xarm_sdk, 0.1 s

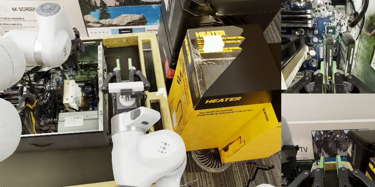R 476 41 330, 100 -3 0, -3 -100 -1, 28. L 618 234 86, 0 0 -100, 100 -2 0, 16. Camera 77 39 957, 43 -5 -90, -11 -99 0
right.set_servo_cartesian([476.4, 41.0, 330.3, -111.2, -89.3, -70.6])
right.set_gripper_position(269)
left.set_servo_cartesian([617.9, 233.9, 85.7, -179.8, -0.2, 89.1])
left.set_gripper_position(159)

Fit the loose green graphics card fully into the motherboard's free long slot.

right.set_servo_cartesian([476.4, 41.1, 330.3, -112.6, -89.3, -69.3])
right.set_gripper_position(273)
left.set_servo_cartesian([614.9, 234.1, 73.8, -181.3, 0.3, 89.5])
left.set_gripper_position(4)
